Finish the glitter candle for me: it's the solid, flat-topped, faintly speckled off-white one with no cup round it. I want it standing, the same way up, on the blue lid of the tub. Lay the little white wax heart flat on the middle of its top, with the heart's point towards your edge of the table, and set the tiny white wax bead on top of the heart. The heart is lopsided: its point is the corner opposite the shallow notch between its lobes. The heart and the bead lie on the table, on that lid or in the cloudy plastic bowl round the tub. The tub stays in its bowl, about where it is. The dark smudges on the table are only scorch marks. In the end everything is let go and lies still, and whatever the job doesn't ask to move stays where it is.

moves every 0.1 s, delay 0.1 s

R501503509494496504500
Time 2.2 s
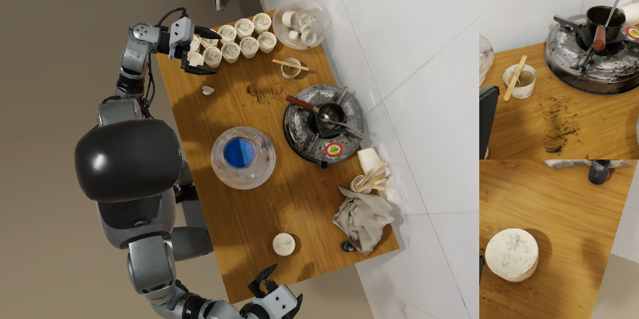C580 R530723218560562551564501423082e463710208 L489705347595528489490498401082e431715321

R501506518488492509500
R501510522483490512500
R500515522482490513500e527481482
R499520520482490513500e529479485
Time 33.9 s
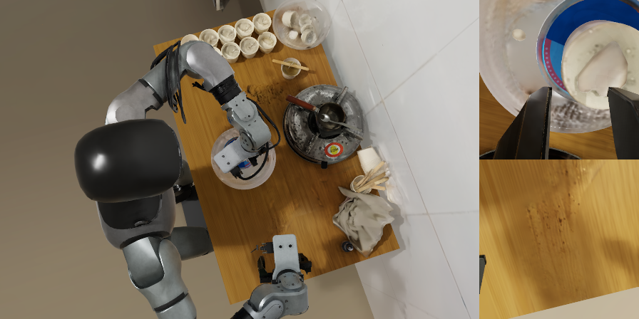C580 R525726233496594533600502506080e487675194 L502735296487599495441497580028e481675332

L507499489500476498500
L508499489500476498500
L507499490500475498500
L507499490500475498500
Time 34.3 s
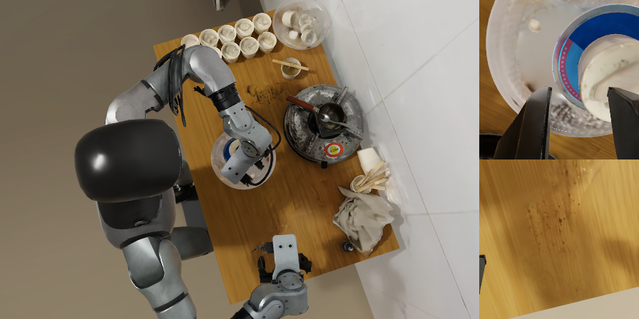C580 R525726233496594533600502506080e487675194 L503736292490599494421496561028e482676330

L507499491500476498500
L507500492500476498500
L507501493500476498500
L506501493500475497500
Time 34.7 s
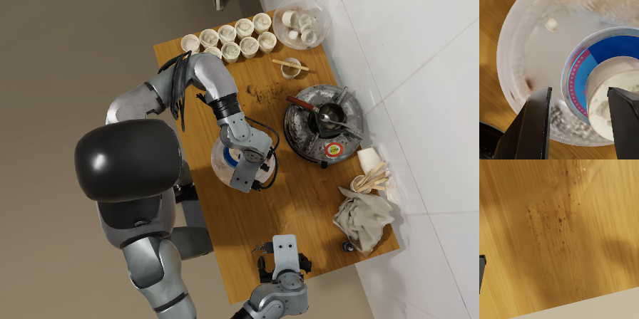C580 R525726233496594533600502506080e487675194 L505736289494600493407497537028e485678326

L506502494501475497500
L507504494502476498500
L507507494502476499500
L508512497503475499500
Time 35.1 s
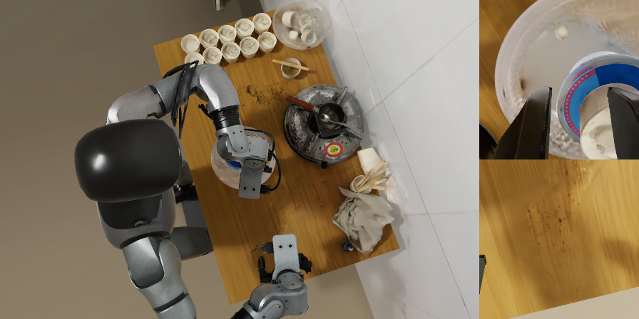C580 R525726233496594533600502506080e487675194 L505738285497600494401498512028e486682322

L506516499503475499500
L506520502504475499500
L505521503504475499500
L506513504503483498500
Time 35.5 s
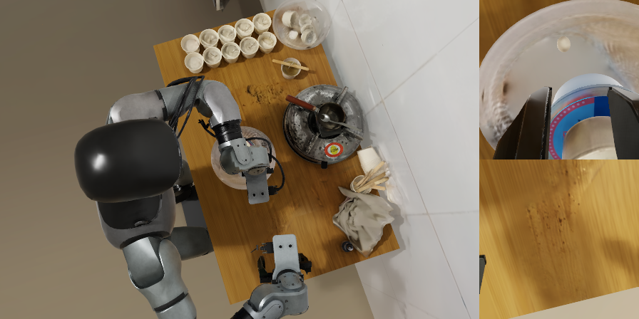C580 R525726233496594533600502506080e487675194 L506745283497600497401496484028e487689316

L507510504502489497500
L507510504502493497500
L505513502501493498500
L505510501501495498500
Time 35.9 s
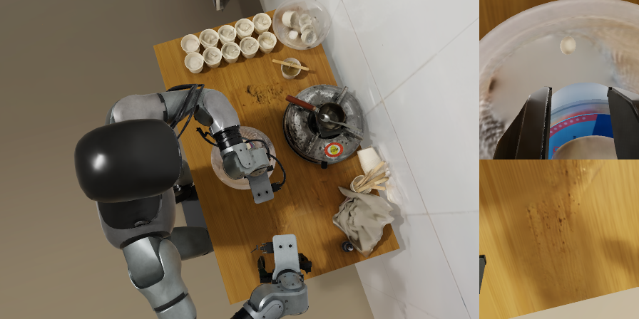C580 R525726233496594533600502506080e487675194 L506750284497600499404497471028e485694313

L506508501501495498500
L506507501500497498500
L505507500500497498500
L504506500500497498500
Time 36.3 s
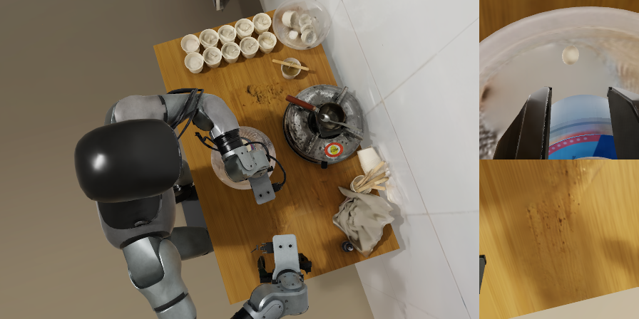C580 R525726233496594533600502506080e487675194 L506754284497600500406497465028e484696311

L504506502501496498500
L504504501500498498500
L504502501
L504500500
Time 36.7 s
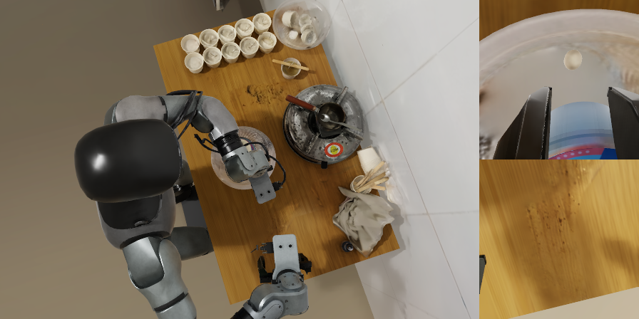C580 R525726233496594533600502506080e487675194 L506756284497600500407497462028e484698311

L504499501
L503499500
L503499500
L503500500
hold
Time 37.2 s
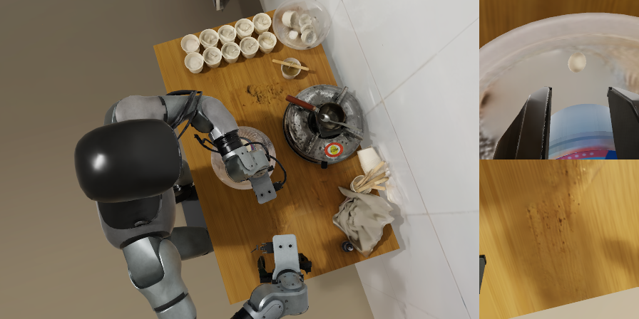C580 R525726233496594533600502506080e487675194 L507756284498600500407498462028e483698311

hold
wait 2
L500502500
L500505499
L500505499
